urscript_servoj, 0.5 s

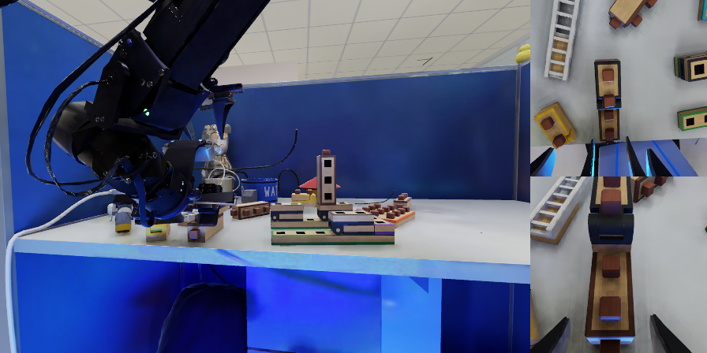R joints 66 134 94 -22 57 58, 339 95 39, 85 -12 -52, -13 -99 0, 49. L joints -27 130 142 -90 1 -18, 423 94 186, 15 -12 -98, -16 -98 10, 55. Camera -54 -23 124, 100 1 -4, 1 -100 -1
servoj([1.1529, 2.3351, 1.6329, -0.3855, 0.9952, 1.0116]) # right
rq_move(112) # right
servoj([-0.4750, 2.2735, 2.4843, -1.5623, 0.0249, -0.3072]) # left
rq_move(95) # left

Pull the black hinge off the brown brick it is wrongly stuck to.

servoj([1.1550, 2.3422, 1.6327, -0.3798, 1.0244, 1.0219]) # right
rq_move(110) # right
servoj([-0.4989, 2.4253, 2.5397, -1.6037, -0.0084, -0.3360]) # left
rq_move(96) # left
